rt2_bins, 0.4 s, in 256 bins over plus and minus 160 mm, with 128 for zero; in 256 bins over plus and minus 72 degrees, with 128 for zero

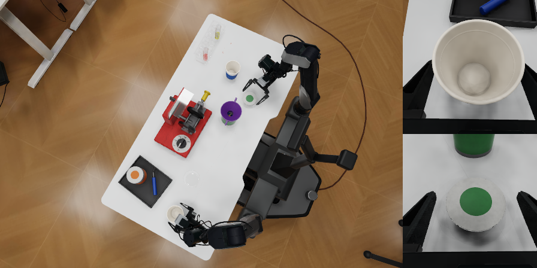R 265 -237 42, 32 87 -38, 94 -34 0, 94. L 328 456 61, 86 -8 -50, -9 -100 0, 94. Camera 254 331 1357, 11 -20 -97, -89 -46 -1

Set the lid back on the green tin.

0 128 131 118 128 128 128 8 113 127 164 127 129 127 1
